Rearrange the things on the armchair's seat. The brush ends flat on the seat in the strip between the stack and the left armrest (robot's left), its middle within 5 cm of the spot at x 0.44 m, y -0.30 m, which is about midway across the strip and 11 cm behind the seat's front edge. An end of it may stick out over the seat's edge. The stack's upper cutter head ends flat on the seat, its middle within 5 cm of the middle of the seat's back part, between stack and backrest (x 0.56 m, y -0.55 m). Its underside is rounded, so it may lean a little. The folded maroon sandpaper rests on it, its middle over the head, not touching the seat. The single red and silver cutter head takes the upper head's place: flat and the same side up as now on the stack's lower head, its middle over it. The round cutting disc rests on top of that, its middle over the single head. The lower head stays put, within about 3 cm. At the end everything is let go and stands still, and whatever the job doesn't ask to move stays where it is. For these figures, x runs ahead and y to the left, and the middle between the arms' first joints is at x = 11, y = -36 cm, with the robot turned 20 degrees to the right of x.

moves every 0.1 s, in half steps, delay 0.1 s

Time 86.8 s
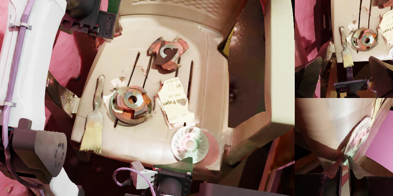C568 R528701283519556581506417556009 L470637343510591539597500474086

R494502501499504508491
R494502501499504508492
R496502501499504508492
R494502501499502508492
R494504501499502508492
R496504501499502506492
R496504499499502506492
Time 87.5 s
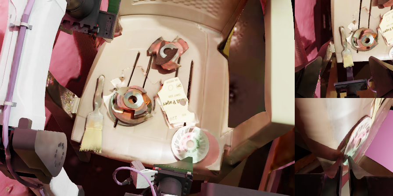C568 R528700283519556581507417556009 L470638343510591539597500474086

R494472501503498506492
R492440503507496505492
R493410507510492503492
R497392510513490494493
R499380520516488486495
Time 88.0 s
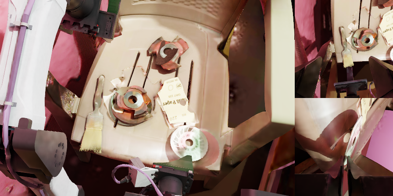C568 R526693284514556582515417554005 L470638343510591539597500474086

R502372528519486479500
R488378544523480475500
R474386556527474474500
R455412565527466476500
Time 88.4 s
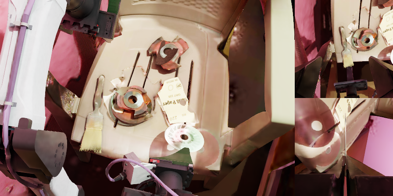C568 R523679287508552585513415551001 L470638343510591539597500474086

R431428568528462484499
R426444563525464490499
R420460560523462493499
R410464561520460497499
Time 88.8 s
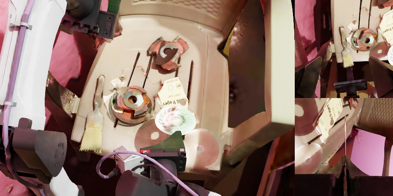C568 R516673295498545589499411545001 L470638343510591539597500475086

R407468560520460501499
R404464560521460505499
R409462555521462509499
R416460548520466509499
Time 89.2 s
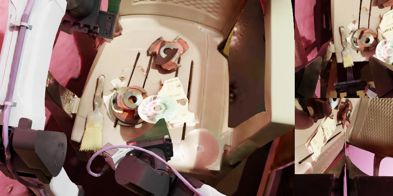C568 R506673303485543589488410541001 L470638343510591539597500475086

R425460541520470511499
R438460531518476512499
R450466529516482512499
R459470526516488512499
